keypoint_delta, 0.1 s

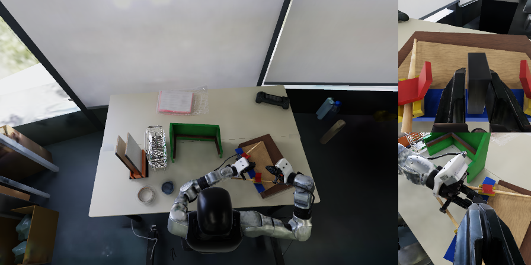R 285 923 330, -64 50 59, 68 0 74, 0. L 250 1046 390, 90 25 36, 38 -2 -92, 16. Camera 1175, -2 87 49, 100 2 0

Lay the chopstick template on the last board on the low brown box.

R500500500499500500499500500 L503496501498484518510483489
